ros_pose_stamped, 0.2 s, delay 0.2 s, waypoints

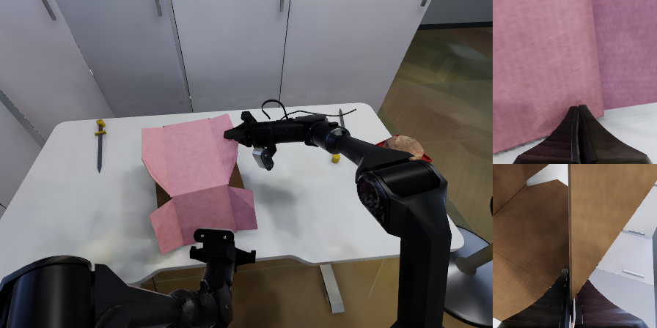R 484 0 147, 29 91 -29, -9 33 94, 3. L 265 17 17, 86 -13 -50, -15 -99 0, 0. Camera -15 -10 607, 65 -5 -76, -7 -100 0
right_pose: {position: {x: 0.4844, y: -0.0001, z: 0.1466}, orientation: {x: 0.048, y: 0.801, z: 0.579, w: 0.146}}
right_gripper: {position: 0.0027}
left_pose: {position: {x: 0.2651, y: 0.0174, z: 0.0171}, orientation: {x: 0.864, y: -0.062, z: 0.497, w: 0.038}}
left_gripper: {position: 0.0000}

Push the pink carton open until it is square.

right_pose: {position: {x: 0.4464, y: -0.0046, z: 0.1541}, orientation: {x: 0.046, y: 0.800, z: 0.583, w: 0.133}}
right_gripper: {position: 0.0000}
left_pose: {position: {x: 0.2604, y: 0.0186, z: 0.0170}, orientation: {x: 0.864, y: -0.056, z: 0.498, w: 0.036}}
